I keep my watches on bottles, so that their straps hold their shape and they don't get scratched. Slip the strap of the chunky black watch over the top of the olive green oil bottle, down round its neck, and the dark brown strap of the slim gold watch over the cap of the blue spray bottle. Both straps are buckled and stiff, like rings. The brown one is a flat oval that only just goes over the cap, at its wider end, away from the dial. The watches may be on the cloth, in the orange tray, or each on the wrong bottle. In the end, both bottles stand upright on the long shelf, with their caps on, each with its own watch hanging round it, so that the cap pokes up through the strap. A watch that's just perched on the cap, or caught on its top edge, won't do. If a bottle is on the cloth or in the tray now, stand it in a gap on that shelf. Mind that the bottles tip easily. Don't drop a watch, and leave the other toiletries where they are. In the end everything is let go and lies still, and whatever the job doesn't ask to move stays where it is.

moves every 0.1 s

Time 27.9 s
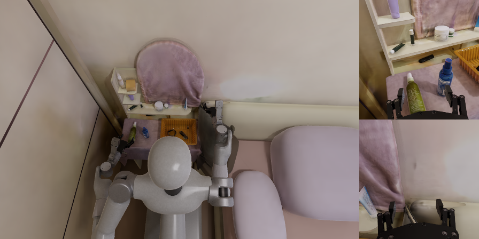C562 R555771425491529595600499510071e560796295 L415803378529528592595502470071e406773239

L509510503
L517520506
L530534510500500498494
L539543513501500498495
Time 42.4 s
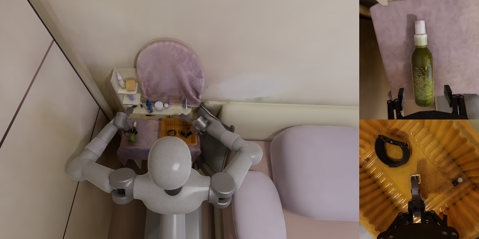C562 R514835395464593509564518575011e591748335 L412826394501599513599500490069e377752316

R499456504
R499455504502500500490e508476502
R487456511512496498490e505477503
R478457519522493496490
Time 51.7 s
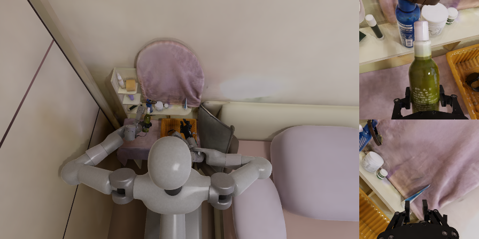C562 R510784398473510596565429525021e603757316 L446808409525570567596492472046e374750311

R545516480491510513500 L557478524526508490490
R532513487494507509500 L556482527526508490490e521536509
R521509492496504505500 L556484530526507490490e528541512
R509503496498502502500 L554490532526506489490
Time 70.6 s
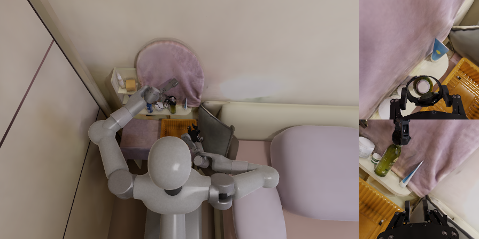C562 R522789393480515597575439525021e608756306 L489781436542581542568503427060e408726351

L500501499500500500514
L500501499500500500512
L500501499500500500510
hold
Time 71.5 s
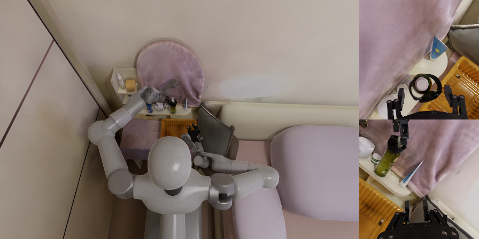C562 R522789393480515597575439525021e608756306 L488781435542581541568502427070e407726351

L486471486
L484464482
L487469485e482478488
L491477489e488478490
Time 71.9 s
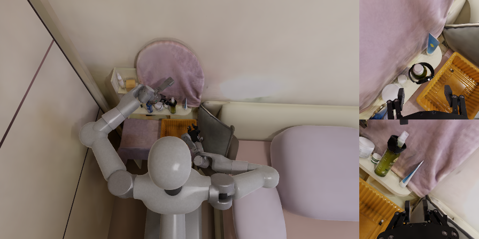C562 R522789393480515597575439525021e608756306 L483769428542581541568501427070e399720346

L493488496
L497495500
L499500500
hold
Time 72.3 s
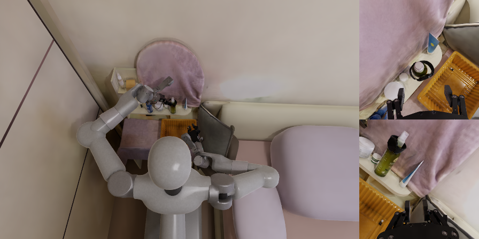C562 R522789393480515597575439525021e608756306 L482767427542581542568502427070e398717345

hold
hold
hold
hold
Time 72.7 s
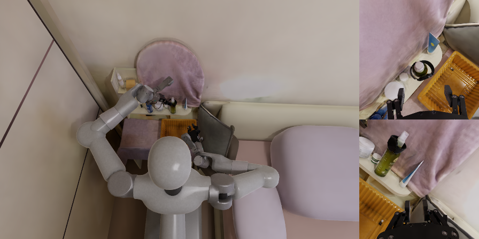C562 R522789393480515597575439525021e608756306 L481767427542581542568503427070e398717345

hold
hold
hold
hold
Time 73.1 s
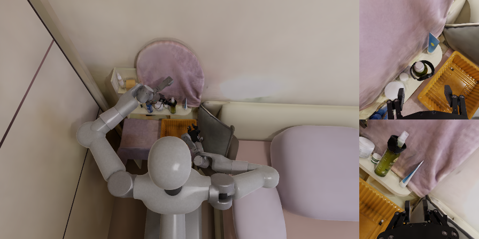C562 R522789393480515597575439525021e608756306 L481767427542581542568503427070e398717345

hold
hold
hold
hold
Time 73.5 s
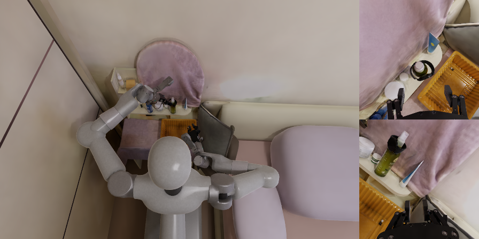C562 R522789393480515597575439525021e608756306 L481767427542581542568503427070e398717345

done
